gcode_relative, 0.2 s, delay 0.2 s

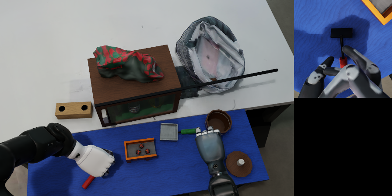R 447 -185 55, 56 37 -74, 70 27 66, 29, tips -74 88 152, -81 138 161, -83 101 130, -110 121 131, -97 103 84. L 386 163 45, 2 16 -99, -73 -68 -12, 32, tips 65 94 155, 69 148 160, 74 111 130, 101 133 132, 88 112 84. Camera 140 38 957, 46 -5 -89, -11 -99 0

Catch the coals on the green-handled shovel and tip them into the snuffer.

T1 G91 G1 X2.8 Y5.2 Z-4.3 A1.2 B-0.3 C-0.9 S35.3
T2 G91 G1 X0.0 Y0.0 Z0.0 A0.0 B0.0 C0.0 S31.3
